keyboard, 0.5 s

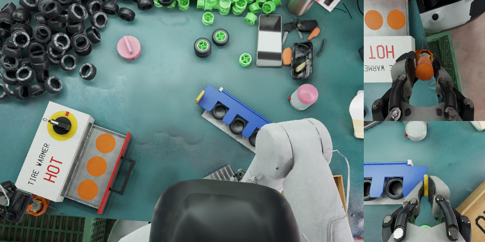R 268 1242 131, 49 56 67, 81 0 -58, 6. L -401 1162 -18, 52 83 -19, -33 -1 -94, 27. Camera 1299, 0 99 17, 100 0 0

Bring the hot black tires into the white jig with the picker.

R> x6 L> f8 x27
